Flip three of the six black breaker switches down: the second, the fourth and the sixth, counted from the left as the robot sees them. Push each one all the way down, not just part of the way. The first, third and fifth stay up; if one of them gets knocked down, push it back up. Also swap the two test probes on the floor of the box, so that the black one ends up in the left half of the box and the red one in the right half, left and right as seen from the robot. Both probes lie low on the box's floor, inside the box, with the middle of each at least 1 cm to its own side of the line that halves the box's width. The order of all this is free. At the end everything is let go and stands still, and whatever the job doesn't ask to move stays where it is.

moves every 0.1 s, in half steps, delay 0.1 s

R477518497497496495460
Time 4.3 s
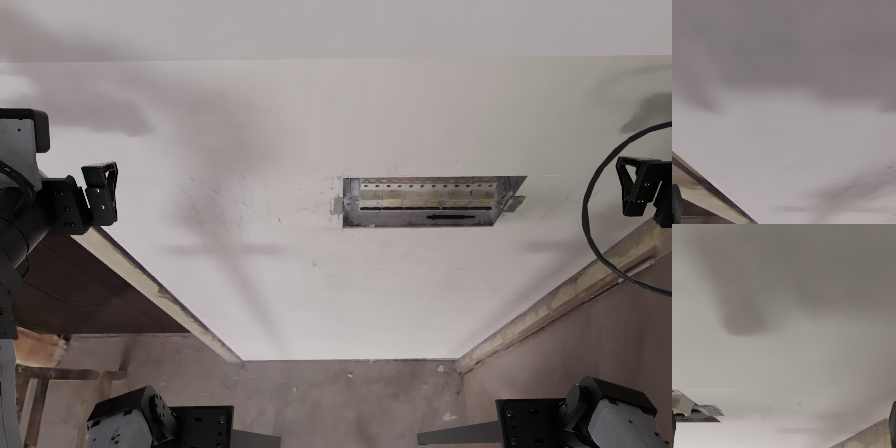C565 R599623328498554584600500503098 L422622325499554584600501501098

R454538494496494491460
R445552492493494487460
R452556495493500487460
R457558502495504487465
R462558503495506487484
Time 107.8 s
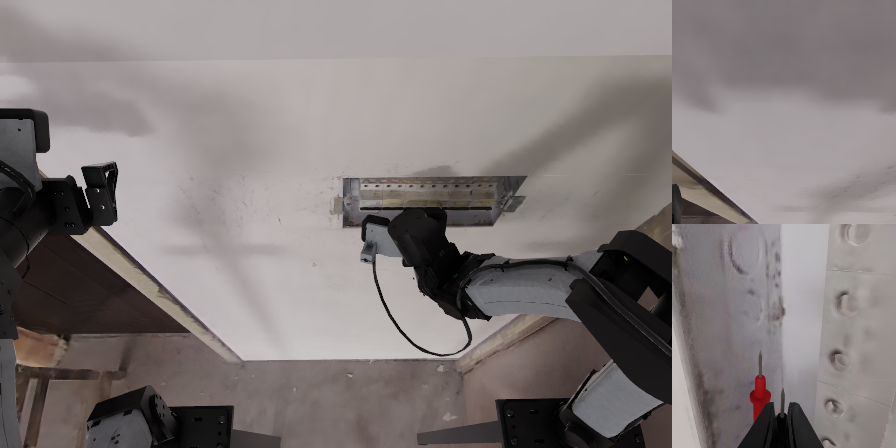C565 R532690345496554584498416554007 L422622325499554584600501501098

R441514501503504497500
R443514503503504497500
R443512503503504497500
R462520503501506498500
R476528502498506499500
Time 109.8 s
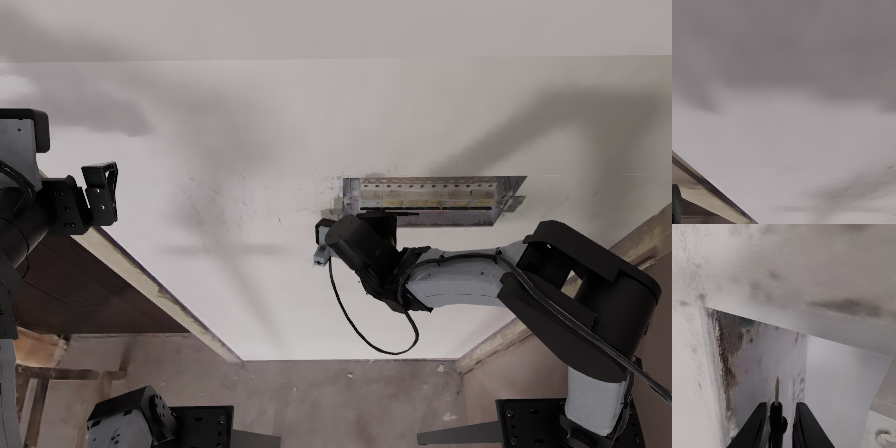C565 R516695344498557582496418557013 L422622325499554584600501501098

R504474462
R529466456509502504495
R557464452519506504495
R568468457521508501495
R579468467520508497495
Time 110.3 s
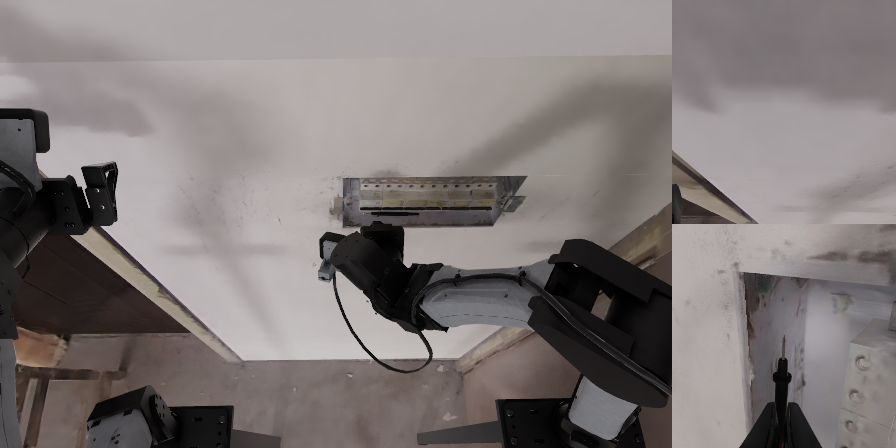C565 R520689336496553585498415553002 L422622325499554584600501501098

R587468476519506495500
R590470481517506494500
R593472485517506492500
R598474489515506492500
R597476492514506491506
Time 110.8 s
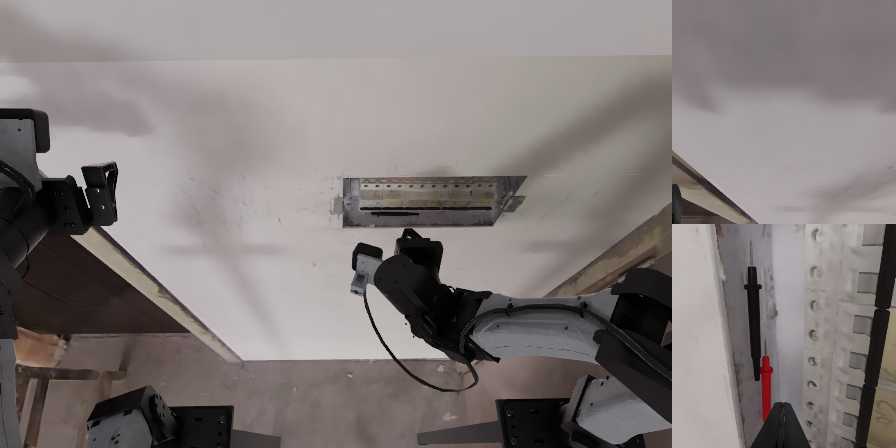C565 R534682331496542590501410543000 L422622325499554584600501501098

R597476494514504489500
R591478493512504489500
R585482493510502489500
R558492495506500490500
R564482503512498491500
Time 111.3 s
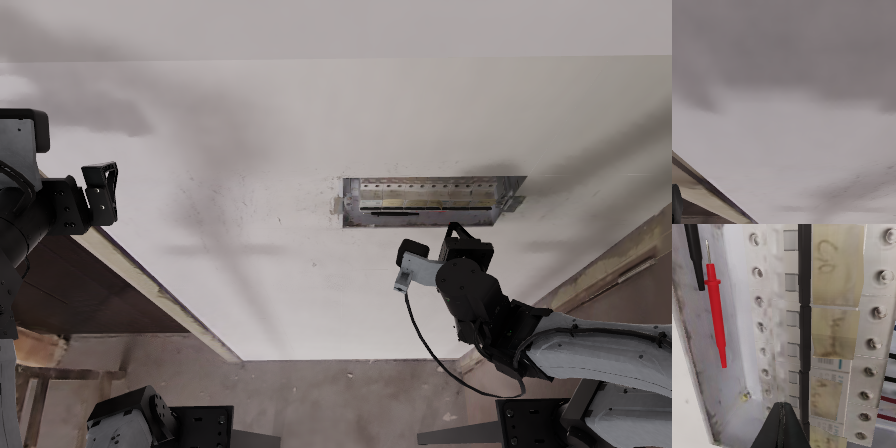C565 R550675331500533594502406533000 L422622325499554584600501501098

R579470512521500491500
R565480505514498491500
R532504497503494485500
R508516492497492488500
R504514493496494493500
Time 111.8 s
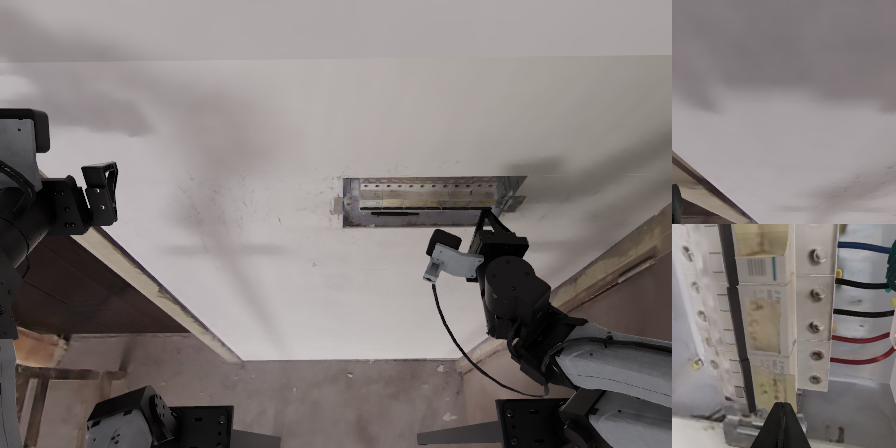C565 R559670334502523597502403523000 L422622325499554584600501501098

R508514492497496495500
R509514494497498495500
R507512494
R503506497
R503504497
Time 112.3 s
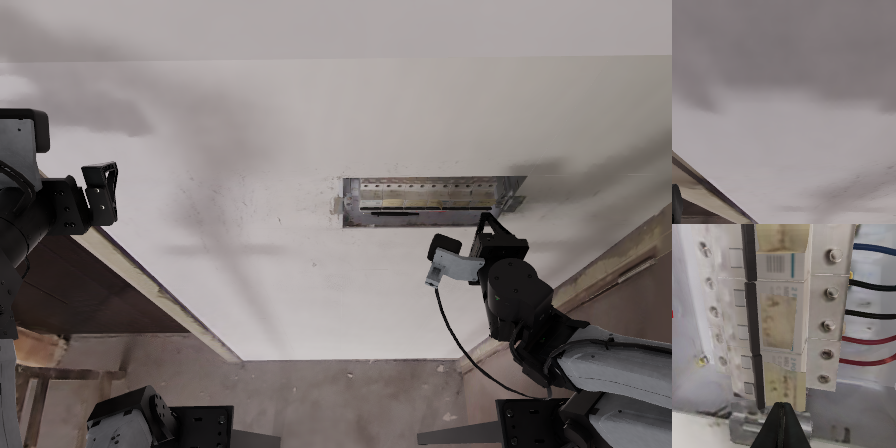C565 R560671333501525597499403525000 L422622325499554584600501501098

hold
hold
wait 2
R498494519500500502490
R498492537
R495492538
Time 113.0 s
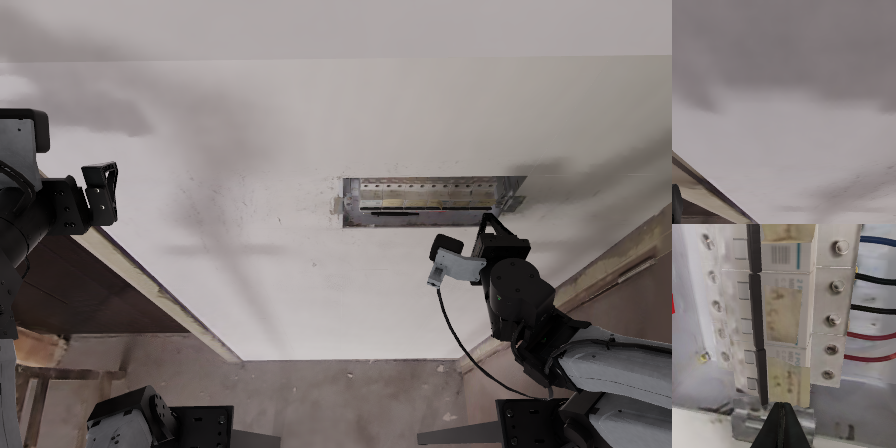C565 R562672334502525597499403525000 L422622325499554584600501501098

R485490534
R483492523
R484498518
R486506511
R490512509
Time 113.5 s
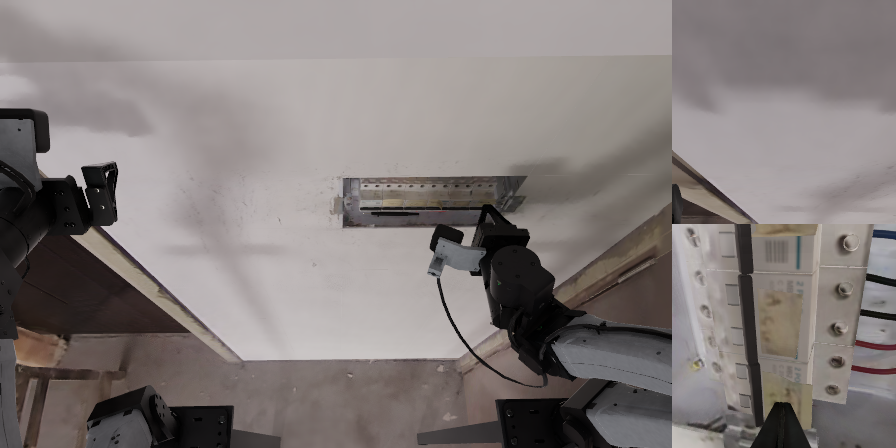C565 R561672337501525597499403525000 L422622325499554584600501501098

R491522504
R494534499
R497544495
R498550492495500495500
R499548494495500495500
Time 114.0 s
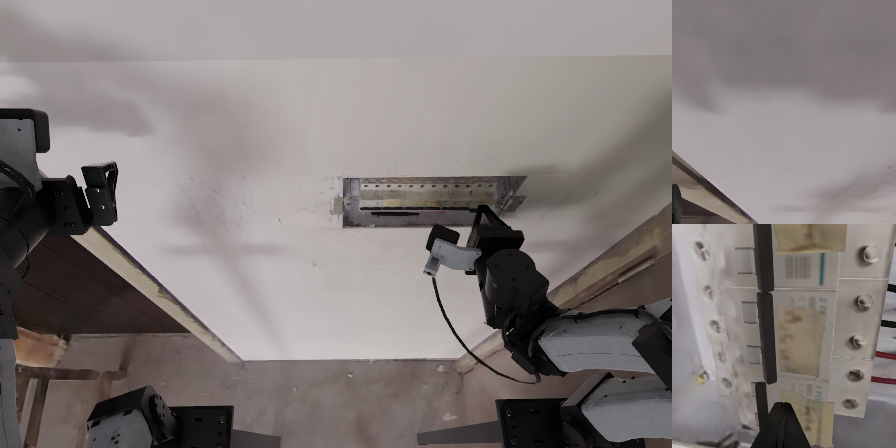C565 R560676338501522597501403522000 L422622325499554584600501501098

R499544496495500495500
R499532494495500495500
R499530488492500494500
R496520472490500492500
R492510457490500492500
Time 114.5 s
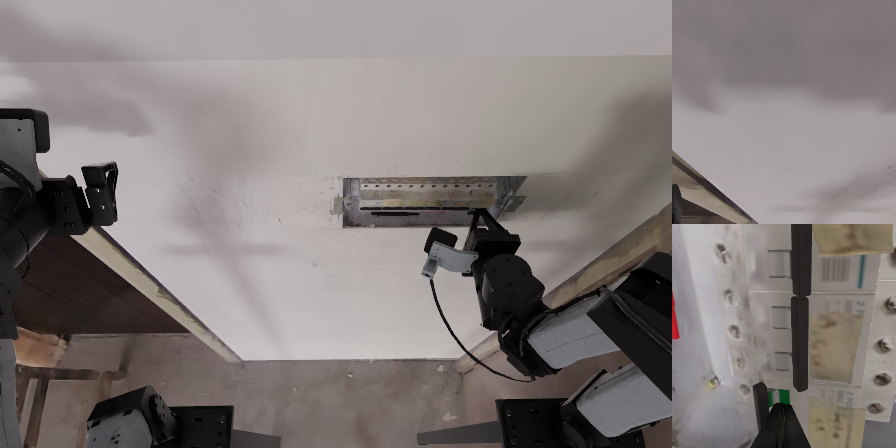C565 R560678338501521598502402521000 L422622325499554584600501501098

R456484461493500496500
R426450482
R413428514509508510500
R419424533513512513500
R450446530509512510500
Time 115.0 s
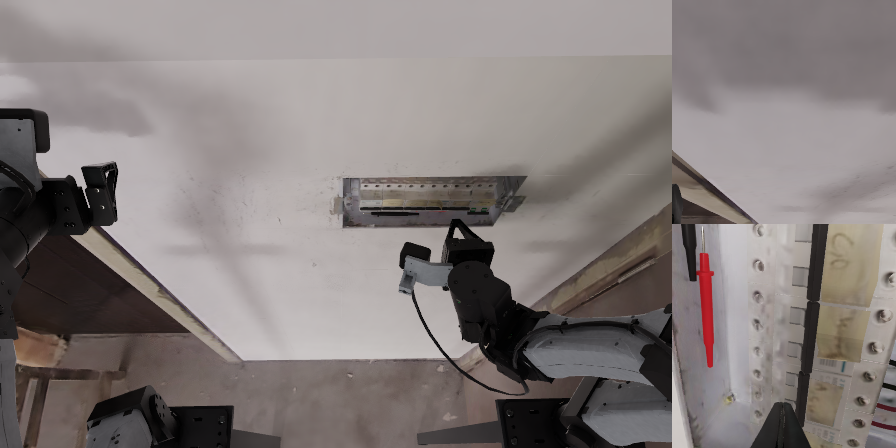C565 R546674334498527596496404527000 L422622325499554584600501501098

R471474527505510505500
R486492526503506503500
R490502519
R489500515
R490508511
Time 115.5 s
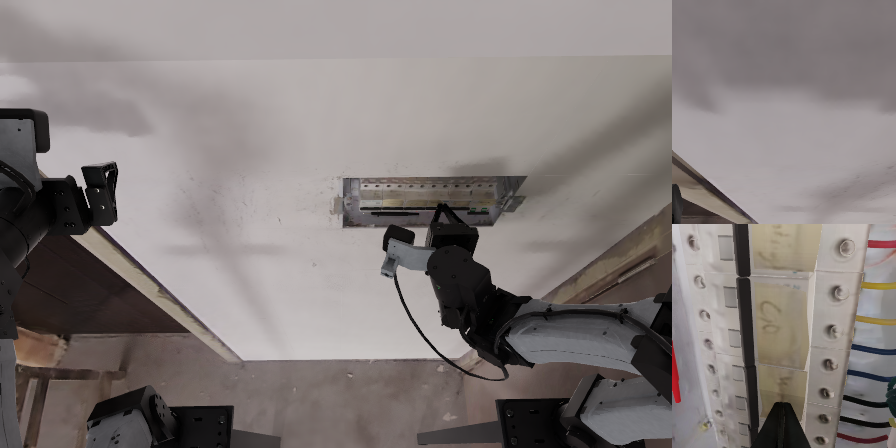C565 R543672337499525597498403525000 L422622325499554584600501501098

R490516509
R493524504
R496532499
R497538497
R501546494
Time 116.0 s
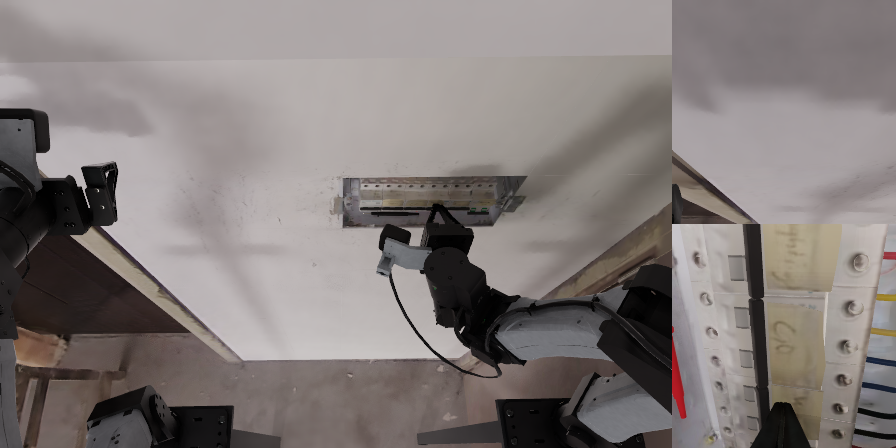C565 R541675339499523597500403523000 L422622325499554584600501501098

R503546495497504495500
R505542497497504497500
R504530493
R506530488494502493500
R500520473494502493500
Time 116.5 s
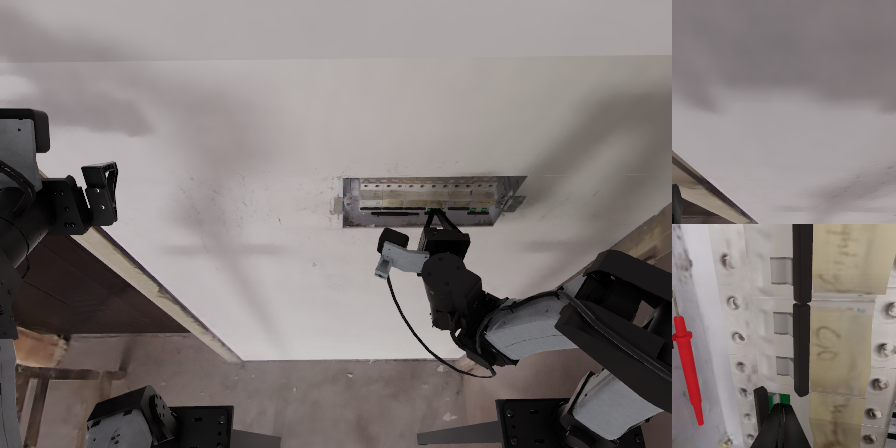C565 R541678339499522598502402522000 L422622325499554584600501501098

R497510460494502493500
R460486462495502495500
R425454478
R408426509507506513500
R410420529512508518500
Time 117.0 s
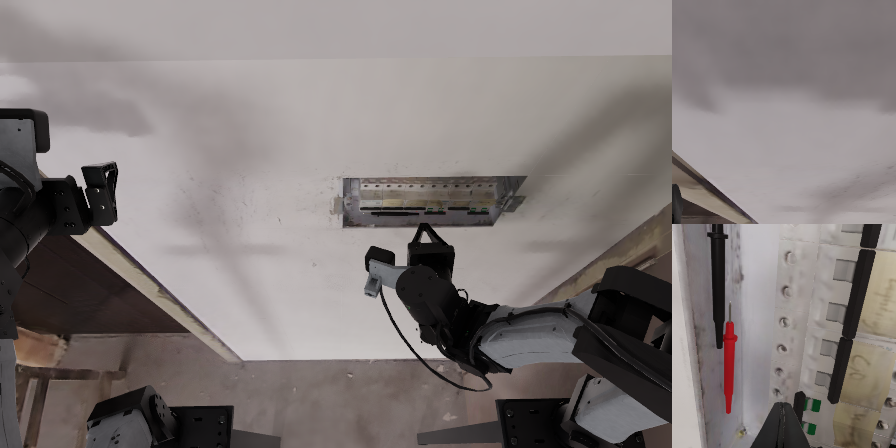C565 R532677334499528596492404528000 L422622325499554584600501501098

R442444526509510512500
R466470522506508507500
R482496521502506501500
R490506517
R488506511
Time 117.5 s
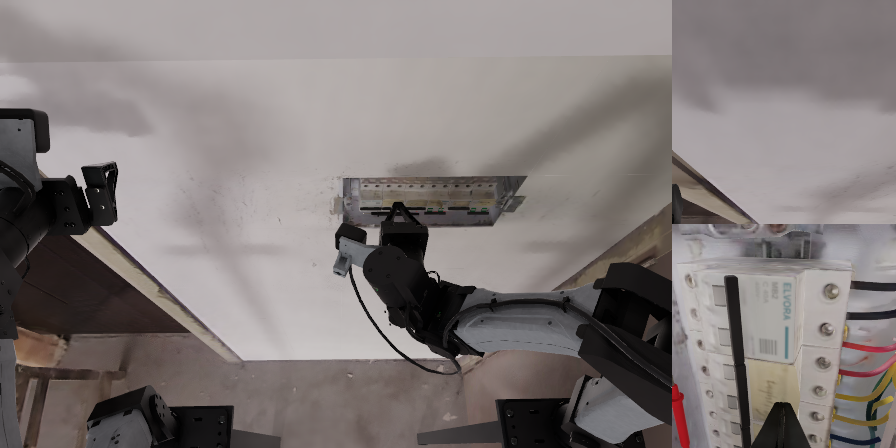C565 R525672338499526597497403526000 L422622325499554584600501501098

R492510508
R492516508
R493526504
R496532499
R500538498
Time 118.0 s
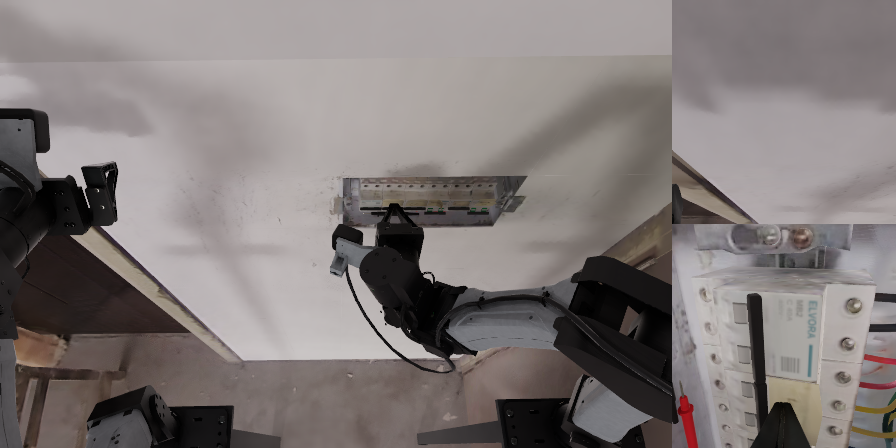C565 R523674338499524597499403524000 L422622325499554584600501501098

R501544496
R503548495
R503550495497502495500
R504534493
R504530489497502495500
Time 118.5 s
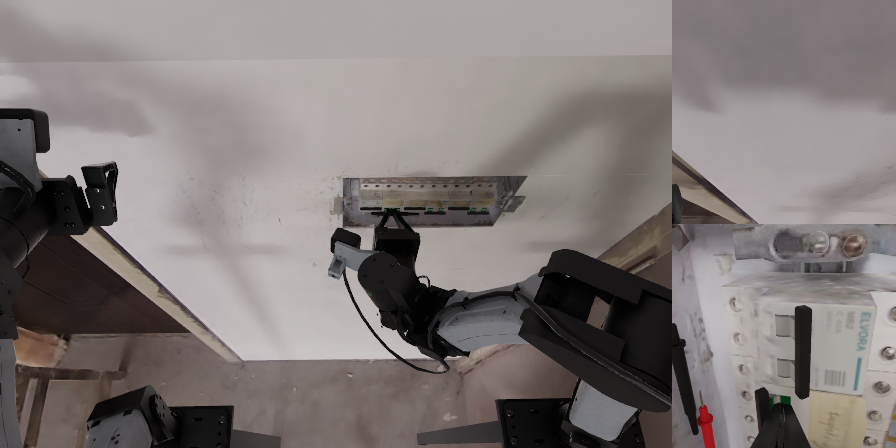C565 R523678339499523597501403523000 L422622325499554584600501501098

R504520472496502493500
R505510460496502493500
R508510447491506506500
R505504443489510525500
R502482448494516546540
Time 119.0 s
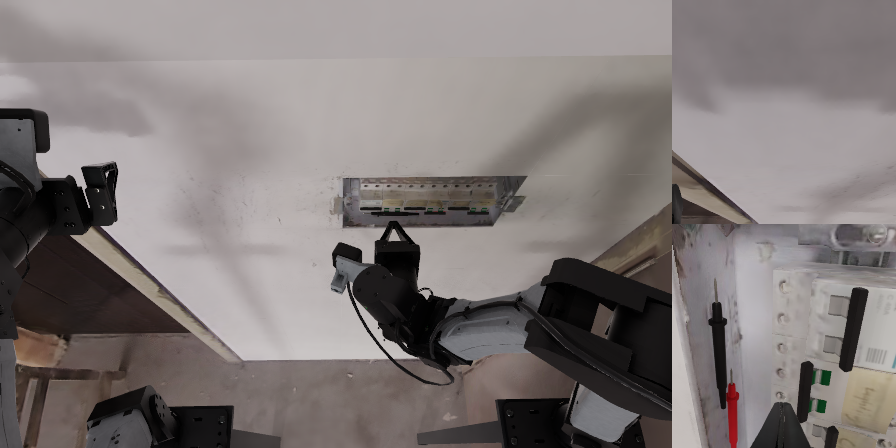C565 R524682332501530595496405530000 L422622325499554584600501501098

R501476451497520558540
R503476452496522561540
R506476454496524561540
R502472454496524563540
R498466457497524564529
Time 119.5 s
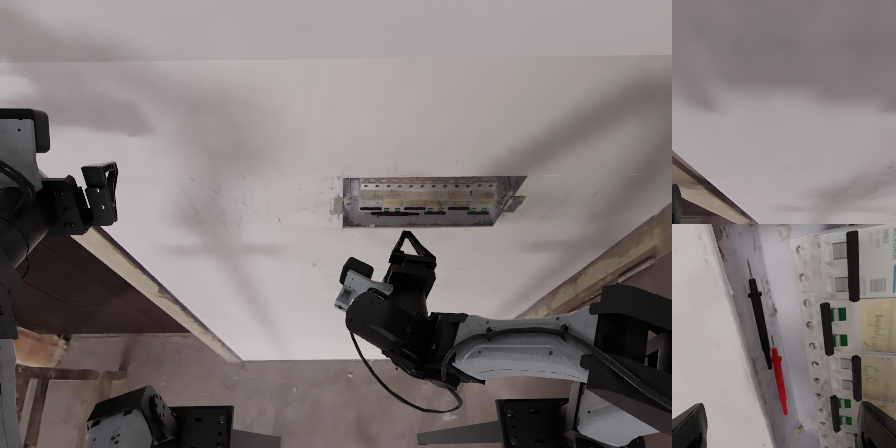C565 R528682321502539592521410538085 L422622325499554584600501501098

R495464462498522564514
R492462467500520562505
R491466471498518552500
R490474482500512537500
R484476485500510535500
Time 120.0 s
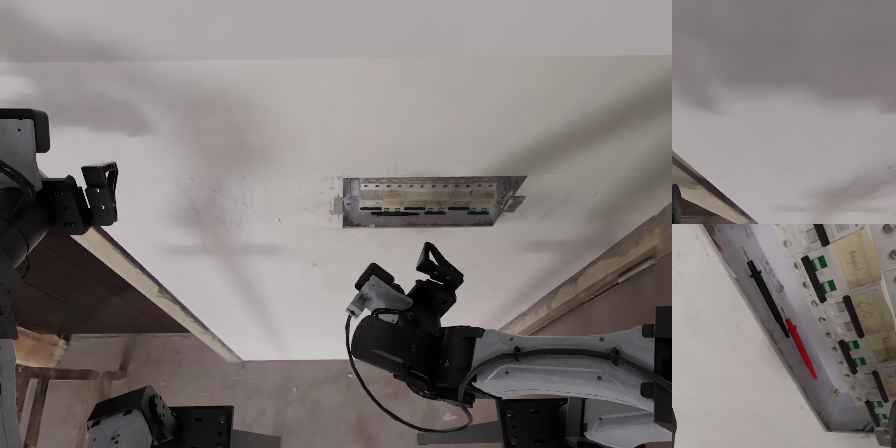C565 R531679314501544590548421538098 L422622325499554584600501501098

R486478485501508529500
R488476482498506527500
R488476482500506527500
R488476482500506527500
R488478484500506525500
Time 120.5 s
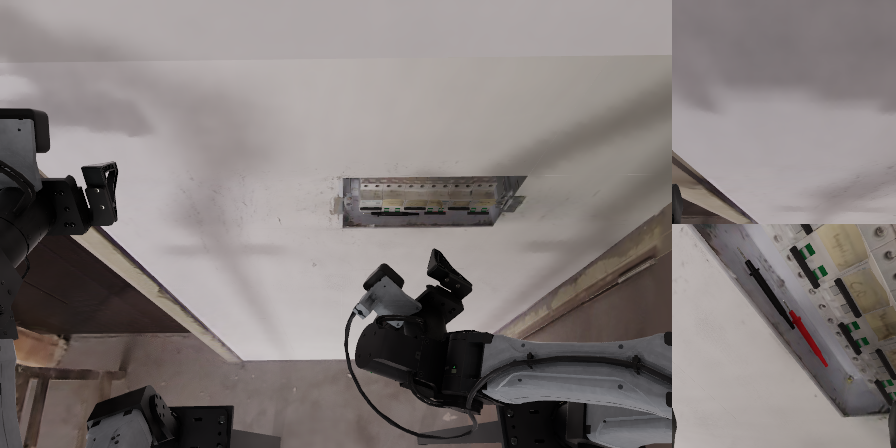C565 R532678311499546589558427538098 L422622325499554584600501501098

R488480491501504520500
R484482493502502516500
R486484495502500510500
R486486495502500508500
R487484497503500505500
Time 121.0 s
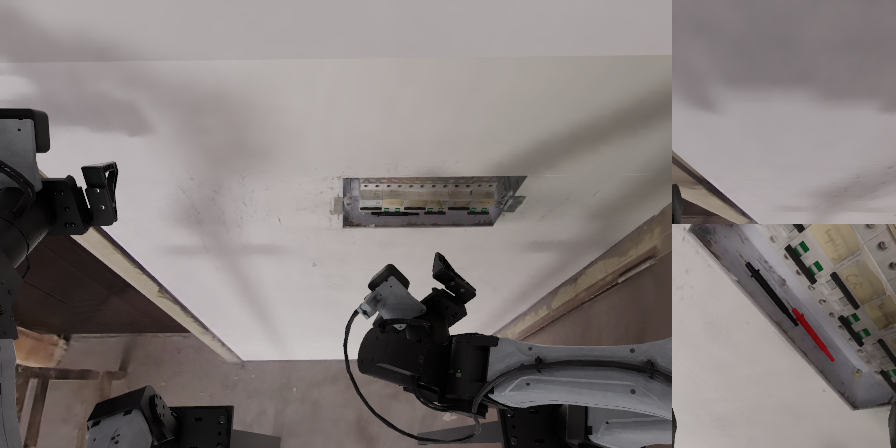C565 R532677310498547588563432537098 L422622325499554584600501501098

R487484497503500505500
R487484499503500505500
R492488500
R498492500
R500494502
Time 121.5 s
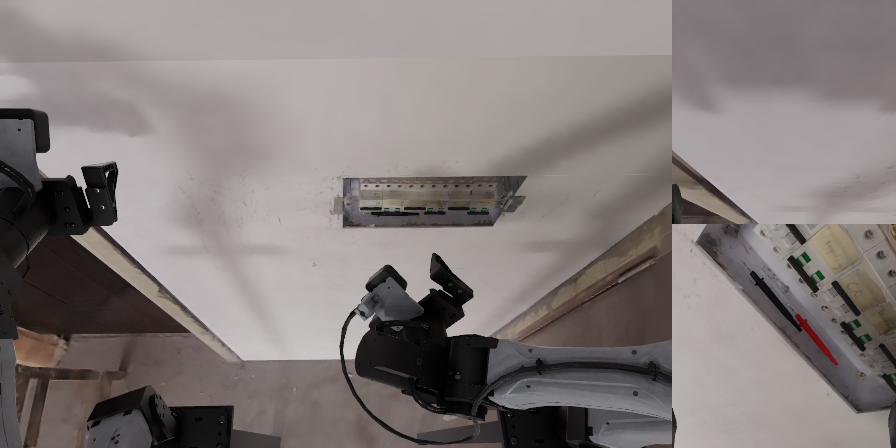C565 R530676310497546589564433538098 L422622325499554584600501501098

R500494502
R500496502
hold
hold
hold
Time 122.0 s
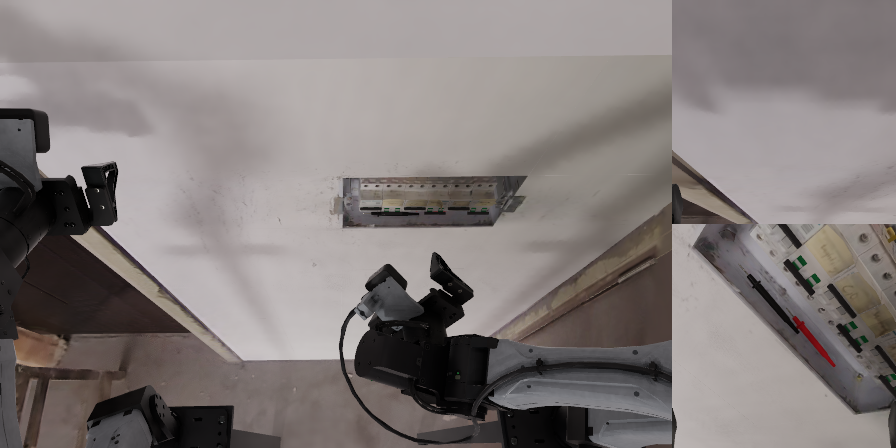C565 R530675310497545589565433536098 L422622325499554584600501501098

hold
hold
hold
hold
hold
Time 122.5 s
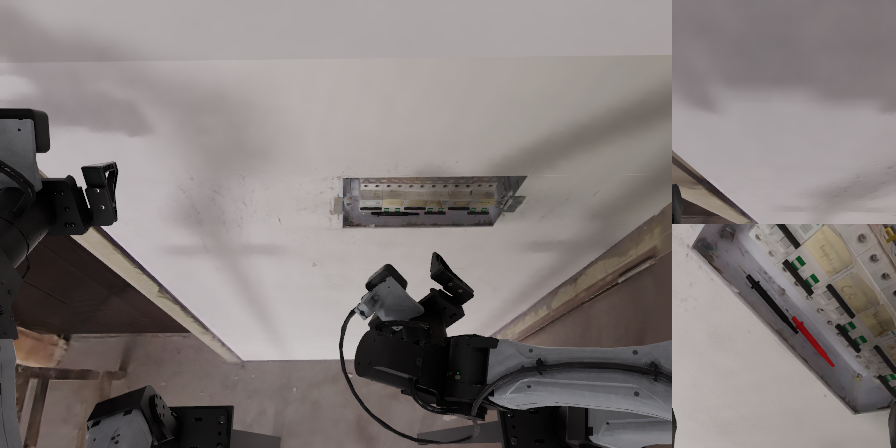C565 R530675310497545589565433536098 L422622325499554584600501501098

hold
hold
hold
hold
hold
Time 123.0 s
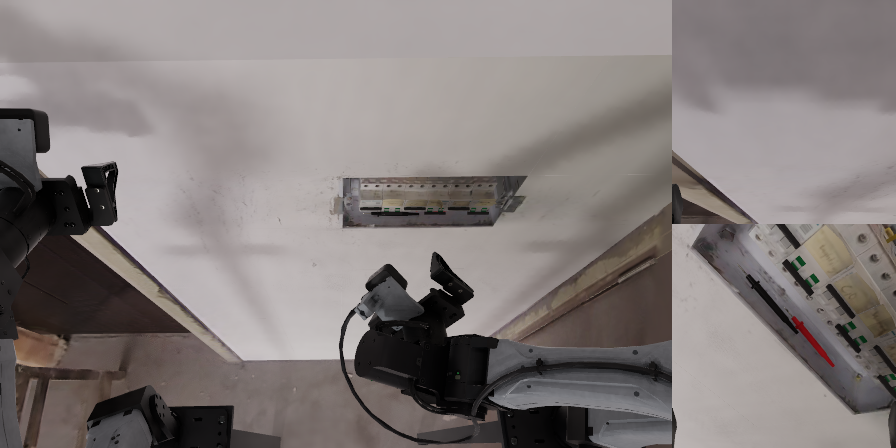C565 R530675310497545589565433536098 L422622325499554584600501501098

hold
hold
hold
hold
hold
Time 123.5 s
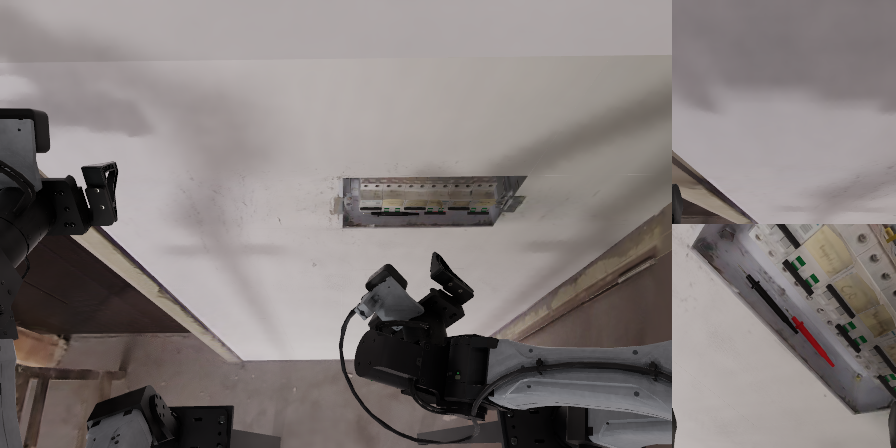C565 R530675310497545589565433536098 L422622325499554584600501501098

done
